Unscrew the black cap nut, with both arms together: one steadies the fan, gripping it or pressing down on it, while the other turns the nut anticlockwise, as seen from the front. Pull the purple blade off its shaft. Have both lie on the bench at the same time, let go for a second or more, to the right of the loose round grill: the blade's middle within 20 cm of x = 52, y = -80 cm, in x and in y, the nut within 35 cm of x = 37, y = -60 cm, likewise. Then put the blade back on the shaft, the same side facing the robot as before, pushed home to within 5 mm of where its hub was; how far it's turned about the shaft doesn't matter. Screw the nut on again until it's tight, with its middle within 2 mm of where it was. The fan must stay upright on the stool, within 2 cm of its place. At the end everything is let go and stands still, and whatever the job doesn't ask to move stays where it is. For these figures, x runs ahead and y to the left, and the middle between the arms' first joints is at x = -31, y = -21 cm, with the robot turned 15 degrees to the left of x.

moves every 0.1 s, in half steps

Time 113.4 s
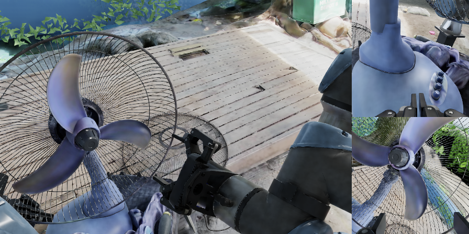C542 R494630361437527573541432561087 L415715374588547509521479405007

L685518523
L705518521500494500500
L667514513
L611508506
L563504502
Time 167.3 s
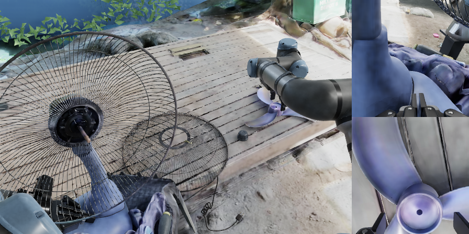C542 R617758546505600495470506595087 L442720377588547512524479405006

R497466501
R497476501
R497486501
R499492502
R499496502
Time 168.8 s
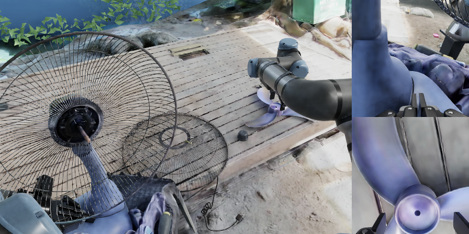C542 R617760547504600496470505595087 L442720377588547512524479405006

R502534495
R502522496
R503514497
R503512497
R503508497
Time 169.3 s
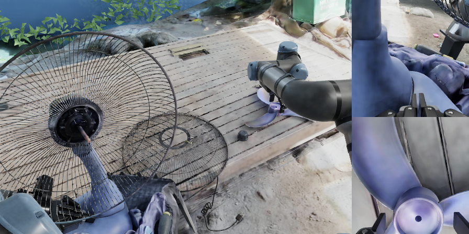C542 R617763546504600496470505595087 L442720377588547512524479405006

R502506496
hold
hold
hold
hold
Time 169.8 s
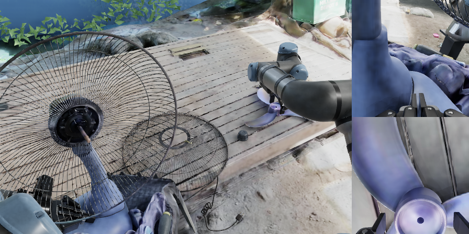C542 R617764546504600495470505595087 L442720377588547512524479405006

hold
R499496502
R499496502
R499496502
R499496502
R499496502
R499496502
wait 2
R500500500500500500460
R500502500500500500460
R500502500500500500460
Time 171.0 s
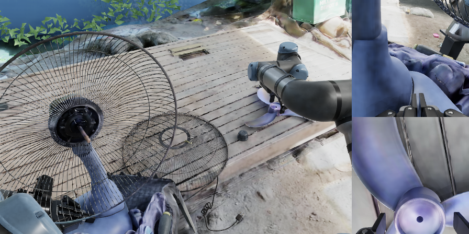C542 R617763546504600496470505595080 L442720377588547512524479405006

hold
R500502500500500500460
R500502500500500500460
R500502500500500500460
R500502500500500500460
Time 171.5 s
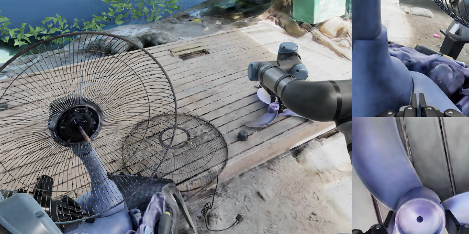C542 R617763546504600496470505595067 L442720377588547512524479405006

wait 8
R500498500
R500492500
R500478500
R499466502
R498440504
R497416507
R490404478497498501490
R483400449493494501490
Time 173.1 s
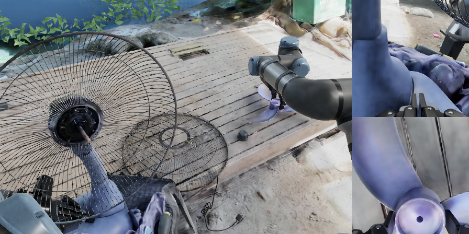C542 R616756545504600495470506595067 L442720377588547512524479405006

R475390414491492500490
R466386389487488499490
R459378375490488498490
R468404400492490499490
R465402397495490498490
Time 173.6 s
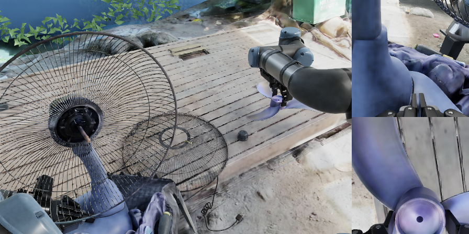C542 R612740530504599489465511593067 L442720377588547512524479405006

R459398394495488496490
R453388385499488493490
R447378378500486491490
R458402403501490492490
R456400402503490493490
